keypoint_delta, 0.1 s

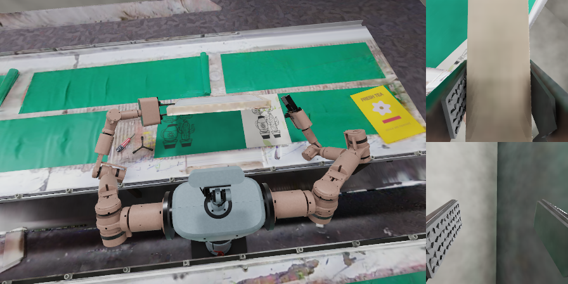R 368 1021 800, -56 -50 66, 5 -82 -58, 62. L -254 1094 796, 85 35 40, -6 -69 72, 41. Camera 1342, -2 88 47, 100 2 0

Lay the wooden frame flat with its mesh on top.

R511500502498504502499497497 L502546458502514480497461543
